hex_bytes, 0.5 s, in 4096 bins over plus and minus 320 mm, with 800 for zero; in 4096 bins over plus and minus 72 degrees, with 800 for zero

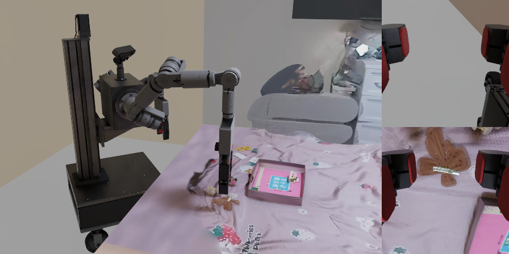R 144 767 1395, 0 100 0, 20 0 98, 93. L -211 1019 2614, 2 100 -1, 38 -1 -92, 106. Base. Head -52 38. Camera 859, 0 34 94, 100 0 0

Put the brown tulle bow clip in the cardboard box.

79580A8828008017FC41A802802800800800800000800800801800800
